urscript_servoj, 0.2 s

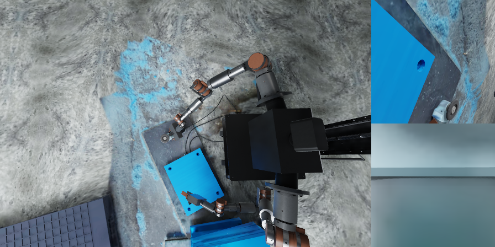R joints -45 88 23 -27 42 33 19, 561 -134 50, 40 19 -90, 43 -90 0, 72. L joints -67 -106 88 -119 -11 43 -62, 443 341 218, 77 -32 -56, 52 -22 83, 67. Camera 444 62 1497, -1 -21 -98, -100 3 0
servoj([-0.7847, 1.5335, 0.4078, -0.4733, 0.7311, 0.5775, 0.3358]) # right
rq_move(0) # right
servoj([-1.1730, -1.8498, 1.5428, -2.0791, -0.1864, 0.7516, -1.0748]) # left
rq_move(17) # left

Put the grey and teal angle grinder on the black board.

servoj([-0.7826, 1.5157, 0.3880, -0.5246, 0.7143, 0.6085, 0.3849]) # right
rq_move(23) # left
